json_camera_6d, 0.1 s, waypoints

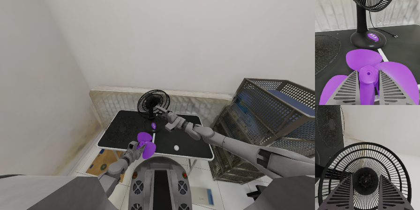R 1 45 753, -76 -39 52, -13 -69 -71, 71. L -140 347 785, 24 -1 97, 95 19 -23, 54. Base. Camera 811, 0 -78 -62
{"right": {"position": [0.001, 0.045, 0.753], "rotation": [-0.639, 0.606, -0.474, -0.129, -0.692, -0.711], "gripper": 0.071}, "left": {"position": [-0.140, 0.347, 0.785], "rotation": [0.178, -0.983, -0.052, 0.955, 0.185, -0.233], "gripper": 0.054}, "base": [0.000, 0.000, 0.000]}

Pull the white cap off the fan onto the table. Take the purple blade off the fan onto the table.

{"right": {"position": [0.000, 0.046, 0.752], "rotation": [-0.634, 0.604, -0.483, -0.127, -0.697, -0.706], "gripper": 0.072}, "left": {"position": [-0.141, 0.347, 0.784], "rotation": [0.192, -0.980, -0.056, 0.951, 0.200, -0.235], "gripper": 0.070}, "base": [0.000, 0.000, 0.000]}
